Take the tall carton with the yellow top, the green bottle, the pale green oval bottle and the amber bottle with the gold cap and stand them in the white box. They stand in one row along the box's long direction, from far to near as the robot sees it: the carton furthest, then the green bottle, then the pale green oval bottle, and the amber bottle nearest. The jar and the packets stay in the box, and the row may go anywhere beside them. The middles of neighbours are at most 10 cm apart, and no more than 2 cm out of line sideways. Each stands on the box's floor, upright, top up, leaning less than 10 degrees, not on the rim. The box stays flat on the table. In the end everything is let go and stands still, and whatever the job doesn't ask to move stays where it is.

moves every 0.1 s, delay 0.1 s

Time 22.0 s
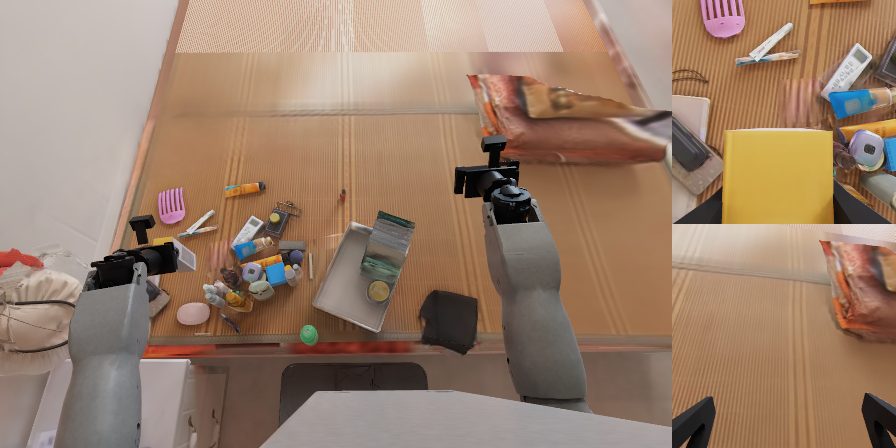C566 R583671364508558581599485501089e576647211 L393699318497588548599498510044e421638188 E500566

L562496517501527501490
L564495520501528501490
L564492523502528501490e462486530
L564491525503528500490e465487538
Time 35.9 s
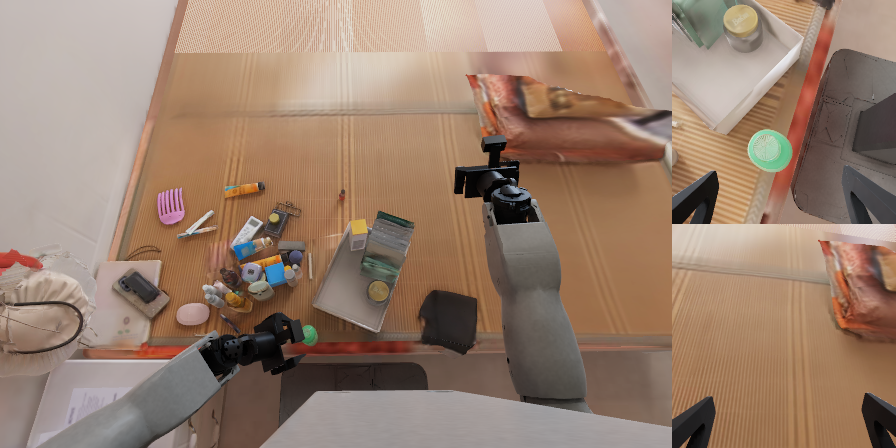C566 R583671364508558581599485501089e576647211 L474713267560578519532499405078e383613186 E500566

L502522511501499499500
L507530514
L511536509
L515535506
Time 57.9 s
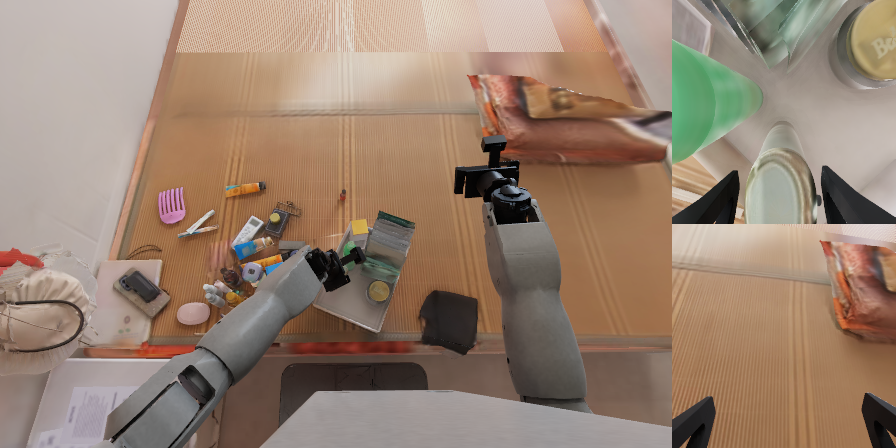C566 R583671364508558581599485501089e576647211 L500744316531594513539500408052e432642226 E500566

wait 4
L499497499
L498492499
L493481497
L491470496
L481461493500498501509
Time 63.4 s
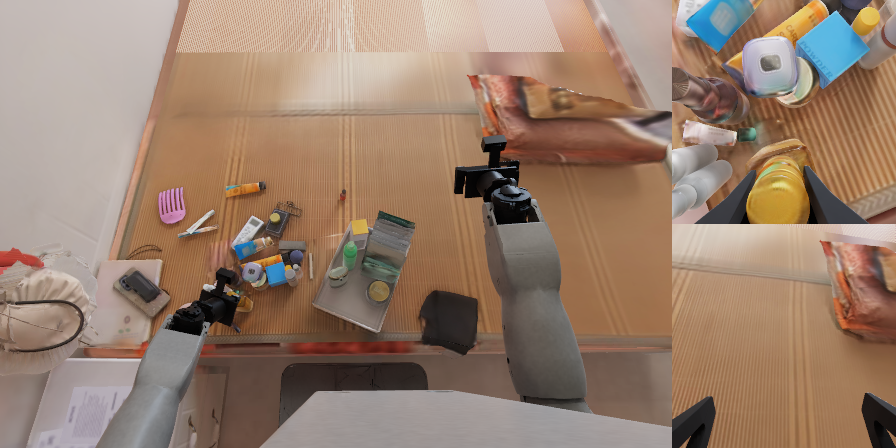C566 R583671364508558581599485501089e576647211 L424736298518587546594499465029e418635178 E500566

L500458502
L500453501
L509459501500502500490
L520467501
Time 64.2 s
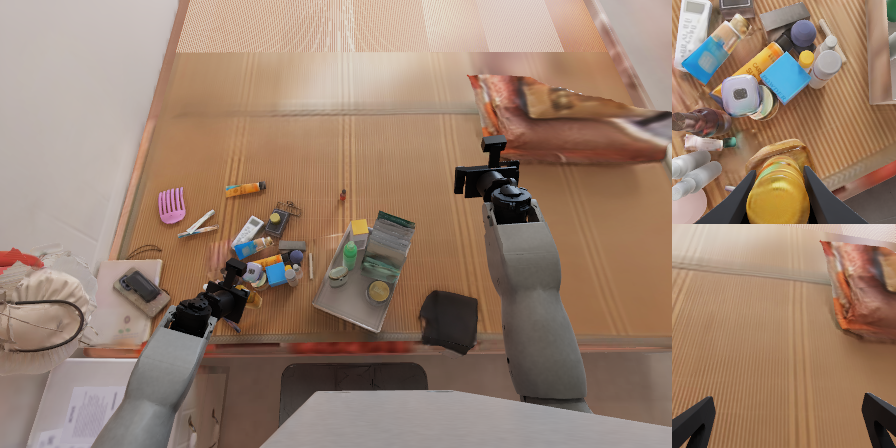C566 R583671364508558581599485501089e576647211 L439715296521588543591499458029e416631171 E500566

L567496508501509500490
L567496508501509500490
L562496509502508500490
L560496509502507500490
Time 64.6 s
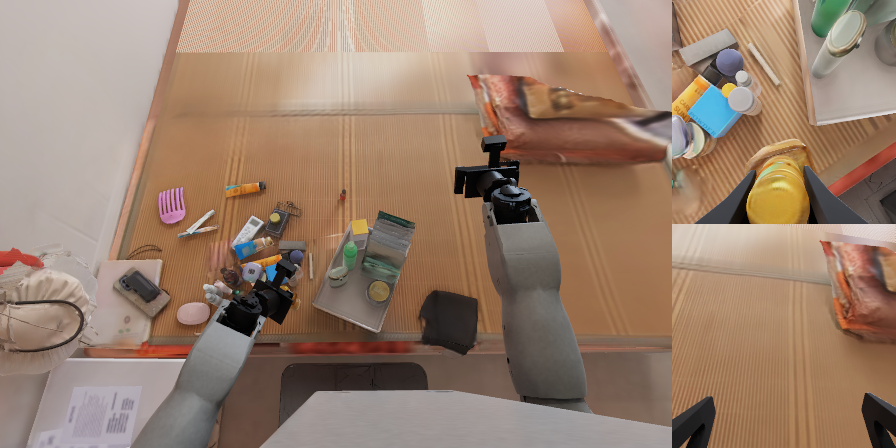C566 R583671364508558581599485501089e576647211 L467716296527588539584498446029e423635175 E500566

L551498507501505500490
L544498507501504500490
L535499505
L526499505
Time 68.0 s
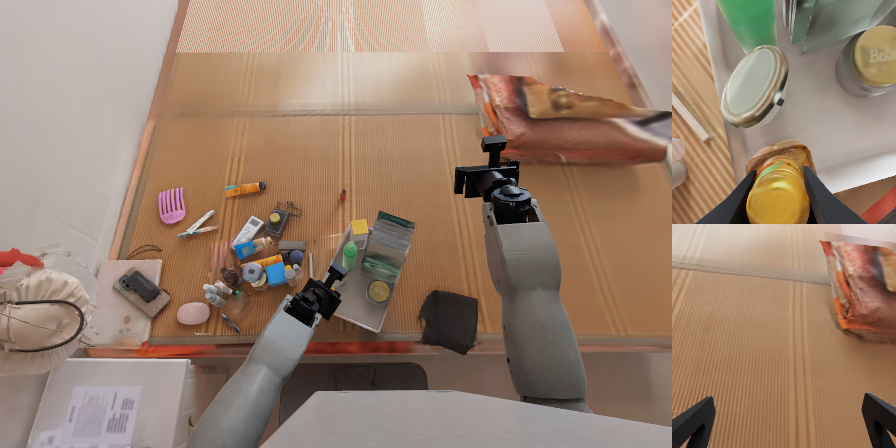C566 R583671364508558581599485501089e576647211 L493737301530588538580499440029e440644188 E500566

L501503500500501499520
L500503500500500500517
L499503499
L499504498
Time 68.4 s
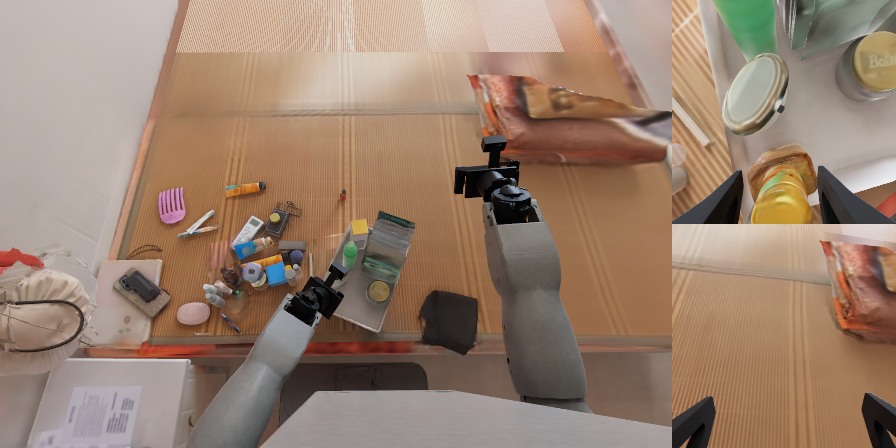C566 R583671364508558581599485501089e576647211 L493736302530587539579499439047e440644189 E500566

L499504497
L499504497
L500504497
L499504497
L499504497
L500503498
L500502499
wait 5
L499497499
L498494497
L495484495
L494475493
L490467486
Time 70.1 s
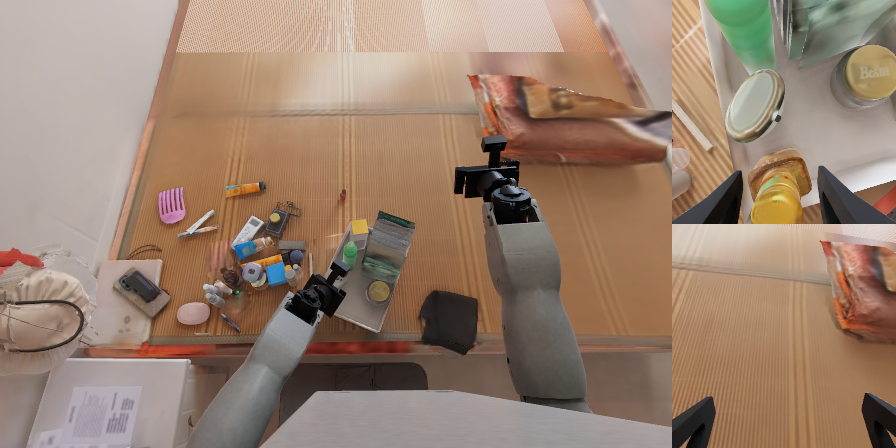C566 R583671364508558581599485501089e576647211 L495731302531586539579499439047e439643187 E500566

L484463482
L482466478
L482472475
L484481477
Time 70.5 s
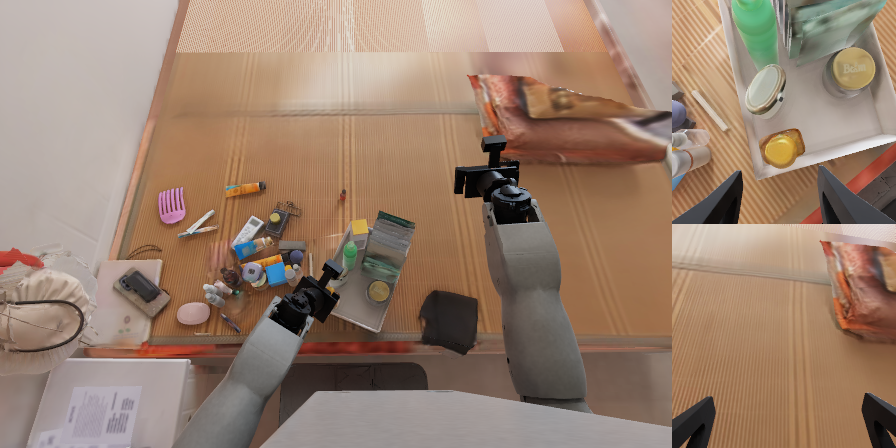C566 R583671364508558581599485501089e576647211 L490716297531586540580499439047e432639179 E500566

L486486480
L491491486
L494494491
L497499495
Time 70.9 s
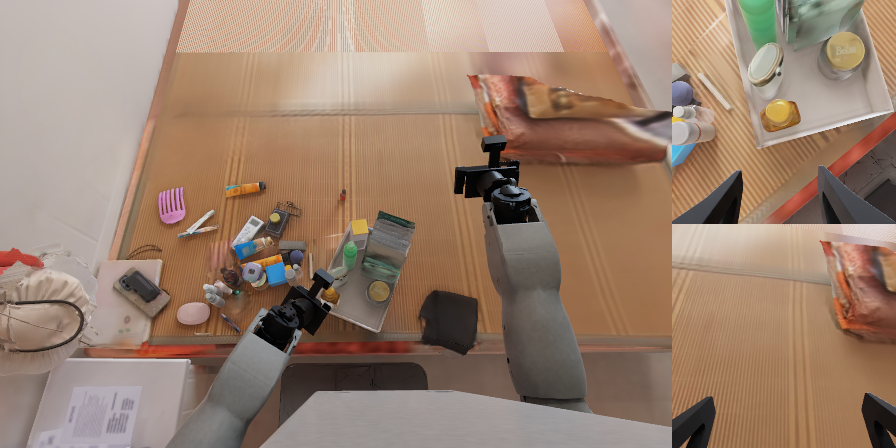C566 R583671364508558581599485501089e576647211 L485711290531587539579499439047e427636172 E500566

L498500498
hold
hold
hold
hold
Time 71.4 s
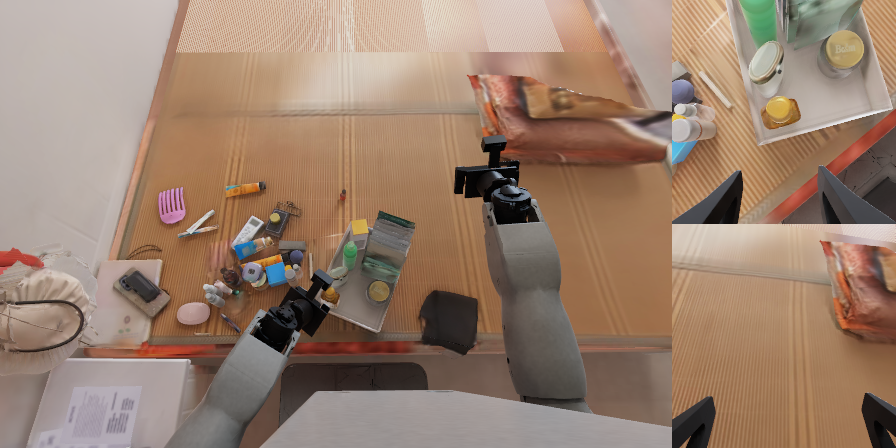C566 R583671364508558581599485501089e576647211 L484710289531587539579499439047e426635171 E500566

hold
hold
hold
hold
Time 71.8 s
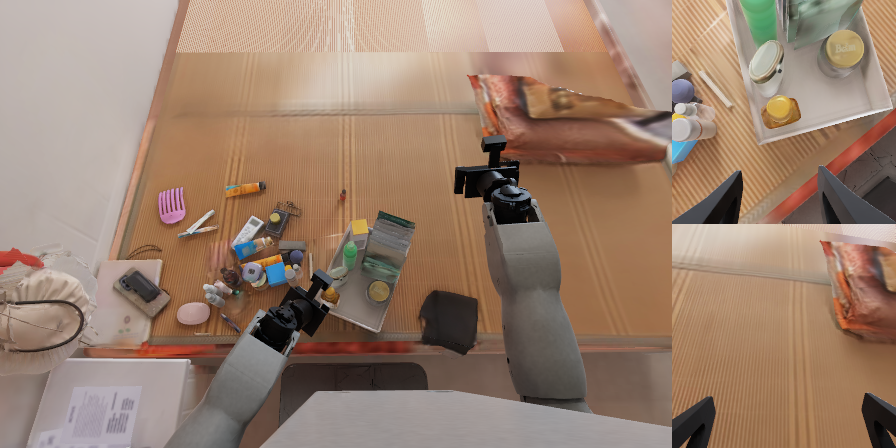C566 R583671364508558581599485501089e576647211 L484710289531587539579499439047e426635171 E500566

hold
hold
hold
hold
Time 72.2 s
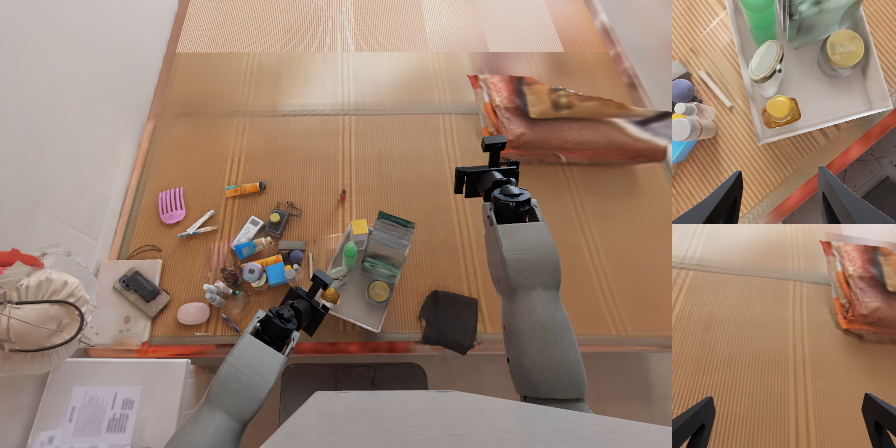C566 R583671364508558581599485501089e576647211 L484710289531587539579499439047e426635171 E500566

hold
hold
hold
hold
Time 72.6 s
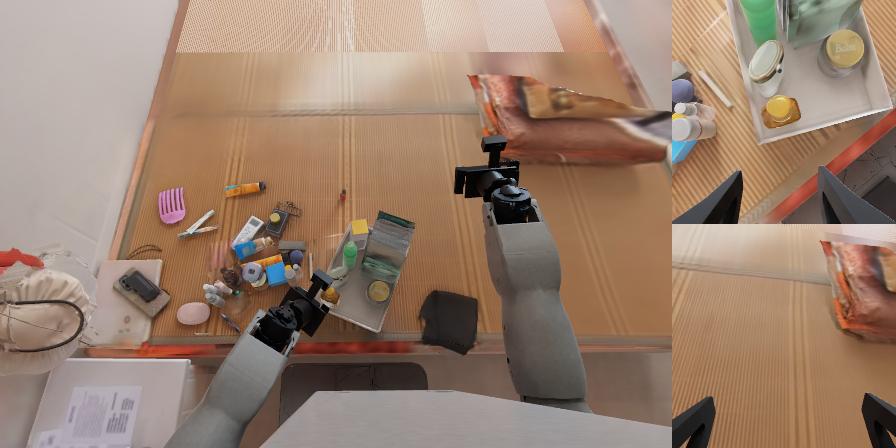C566 R583671364508558581599485501089e576647211 L484710289531587539579499439047e426635171 E500566

done
